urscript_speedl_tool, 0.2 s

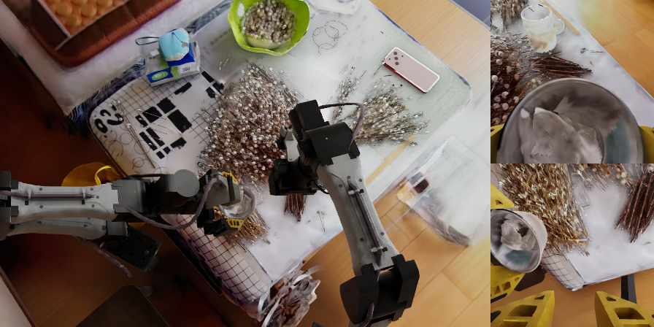R 83 885 293, -31 95 -3, 94 31 12, 27. L -22 951 282, 84 52 13, 15 0 -99, 84. Camera 1088, 0 93 37, 100 0 0

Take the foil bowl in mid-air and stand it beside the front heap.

speedl(in_tool([0.017, -0.028, 0.068, 0.05, -0.07, -0.05]), a=5) # right
rq_move(188) # right
speedl(in_tool([-0.002, -0.001, 0.000, -0.02, 0.01, 0.01]), a=5) # left
rq_move(31) # left
